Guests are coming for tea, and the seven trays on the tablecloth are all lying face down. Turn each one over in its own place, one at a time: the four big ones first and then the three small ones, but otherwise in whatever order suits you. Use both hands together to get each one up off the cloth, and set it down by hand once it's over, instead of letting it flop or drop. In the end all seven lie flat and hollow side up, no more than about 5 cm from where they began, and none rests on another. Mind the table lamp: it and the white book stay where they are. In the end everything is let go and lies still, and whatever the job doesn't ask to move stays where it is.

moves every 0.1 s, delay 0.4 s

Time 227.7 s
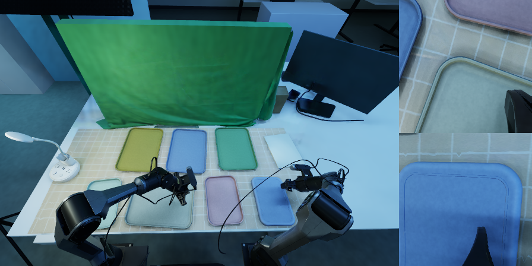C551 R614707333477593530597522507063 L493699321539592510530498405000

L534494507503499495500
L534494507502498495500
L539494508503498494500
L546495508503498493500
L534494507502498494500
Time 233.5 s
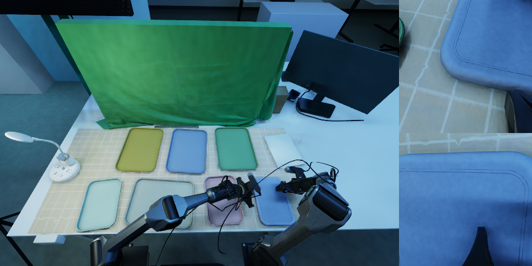C551 R611717333472594522596527503063 L570716328567571523529503404000

R487500499 L497507501
R488500499 L498505500
R489499499 L499503499
R489498500 L499502499
R491498500 L499502499
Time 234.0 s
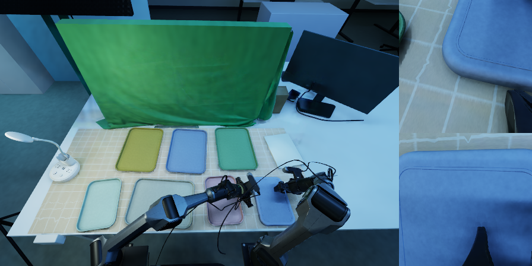C551 R608717332473594521596527504063 L569718329566572522530502405000

R491498500 L499502499
R491498499499500503500 L499502499
R491498499499500503500 L499502499
R491498499500500503500 L499502499
R492499499500500503500
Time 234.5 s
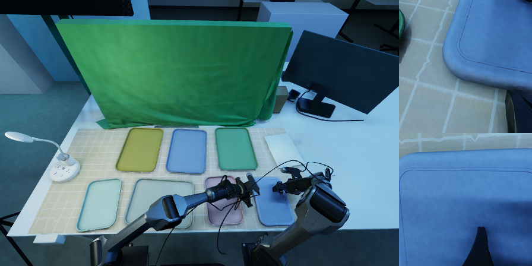C551 R607717332474594522597526503063 L569718329566572522530502405000

R492499499499499503500
R493500499499500503500
R493500498499500503500
R494500498
R494500498
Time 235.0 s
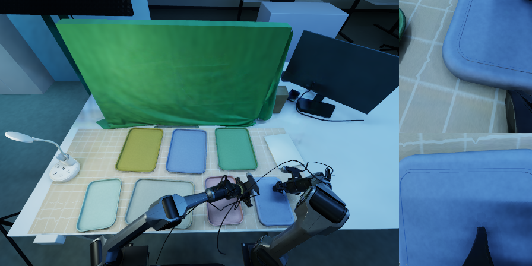C551 R606716332475594522597526503063 L569718329566572522530502405000

R494500498
R494500498
R495500498
R495500498
R495500498
R495501498
R495501498
R496500498
R496500499
R496500499
R496500498 L501501499
R496501498 L501501499
R496501498 L501501499
R491500499 L501501499
R487500499 L502501499
R488496500 L502501499
R489494499 L502501498
R490489498 L503501498
R490485497499499503500 L503501498
R488480496499498503500 L503501498
R487476495498498503500 L504501497
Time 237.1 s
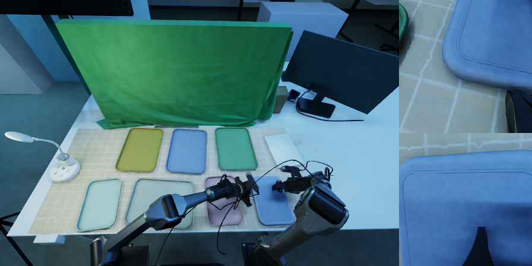C551 R606714333476594524597525502063 L568718329565573522530502405000

R486475494498498503494 L504500497
R486475494498498503494 L505499497
R485478495498497502491 L505498497
R484479496498497501493 L505497497
R480481495499496499492 L505496497
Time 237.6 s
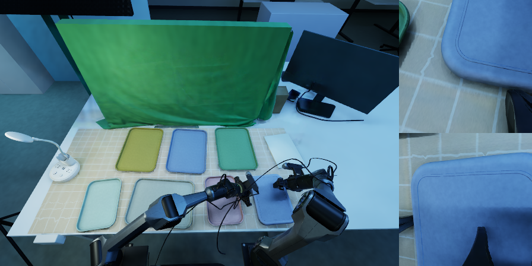C551 R604705333476593526597524502062 L568718330565573522530502405000

R475483494499495497494 L505496497
R477487494498496495492 L505495497
R482492493497498493494 L505495497
R485496492496500493493 L505494497502502497500
R486499493496500493495 L505494497502503496500
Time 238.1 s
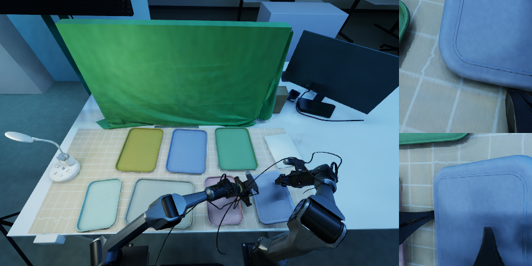C551 R600694334480593530598520505051 L568718330564573522530502405000

R488501494497501493494 L506494497502503495500
R490502494497501493495 L506494497501502494500
R490502495497501493494 L506494497501502494500
R490502495497501492495 L506493498501502494500
R490503496498501492495 L507493497502502495500
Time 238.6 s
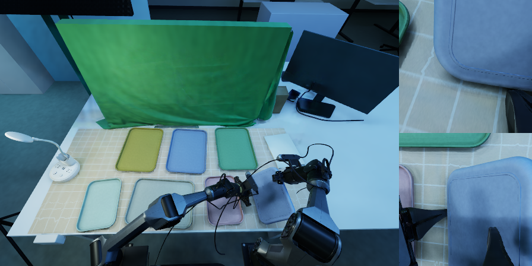C551 R594686334490595531599508507042 L567718330565573521528502404000

R491504496498501493500 L507493497502502495500
R493505496498501493494 L507493498502502495500
R493506496498502493495 L507492498501502494500
R497507493500504494495 L507492498501502494500
R502508490502506495500 L507492498502502494500
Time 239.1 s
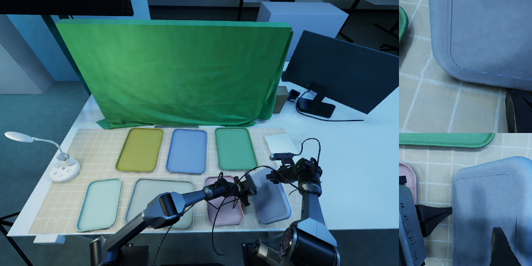C551 R588682332500595531600497508036 L567718330569570520526502403000

R502508490504505497495 L507492498502501495500
R500507493505503499500 L505492498502501495500
R499507495506502499500 L505492499501501496500
R499506498507502500500 L504492499501502496500
R504506499507504502495 L504492499501501496500
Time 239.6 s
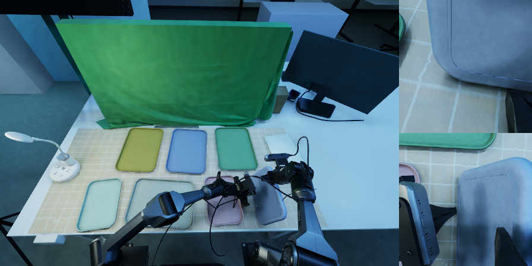C551 R584680330507593536599491505029 L568718329572567518523501403000

R510505500507505504495 L503492500501501496500
R507506501506504507500 L503492500501501497500
R503506501506502508500 L503492500501501497500
R503506501504501506500 L502492501
R502506502502499503500 L502493500
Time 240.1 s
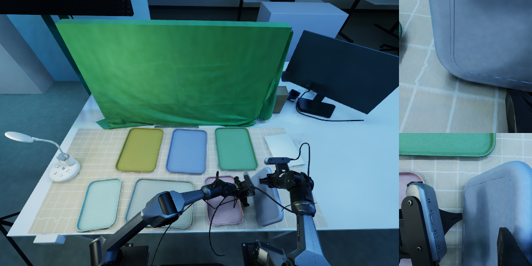C551 R583678329506589546600493501024 L568718329574565517522501402000

R501506503501498501500 L502493500
R501505503501498501500 L502493501
R502506504501499501500 L502494501
R505507503 L502494501
R508507502 L502495501
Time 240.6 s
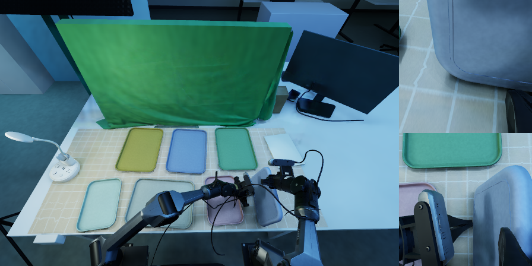C551 R581677329497585552600503501024 L568718329575564516521500402000

R511508502499502497500 L501498501
R512508501499502497500
R512508501499502497500
R512508501499502496500
R512508501499502496500
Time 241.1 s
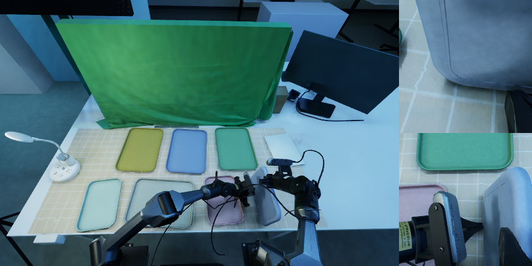C551 R578677330492584553600507504024 L569717329576563517521500402000

R512508501499502496500
R513508501499502496500
R513509501499502496500
R513509501499502496500
R513508501499502496500
R513508501499502496500
R513509501499502496500 L496494498500501498500
R513509501499502496500 L492489496500503496500
R513508501499502496500 L490484495500503495515
R513508501499502496500 L488486496500502497515
R513509501499502496500 L485486497499502497530
R513508501499502496500 L482484497498503496521
R513508501499502496500 L483482495499505495530
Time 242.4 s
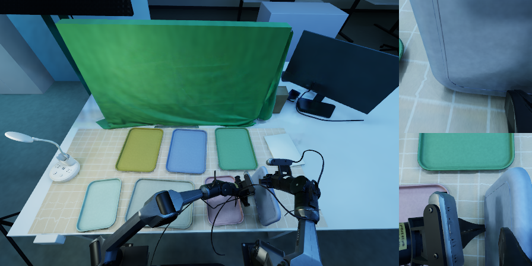C551 R578677330492584553600507504024 L569711327580558515518501402005

R513508501499502496500 L485481492498506493522
R513509501499502496500 L489483490497508492530
R513508501499502496500 L493486487496510491521
R513509501499502496500 L496492487496509493509
R513508501499502496500 L498496486497507495500
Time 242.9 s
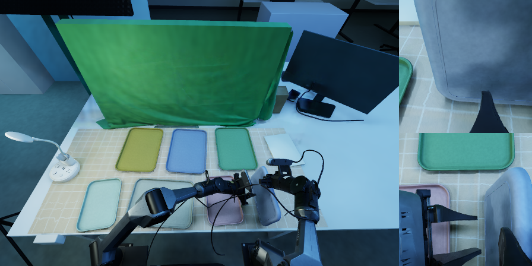C551 R578677330492584553600507504024 L565699326586550514515502401055

R513509501499502496500 L498501489497505498500
R513509501499502496500 L498504492497504500500
R513508501499502496500 L497506492497503501500
R513508502499502496500 L497506493497503501500
R513509501499502496500 L497507493497503501500
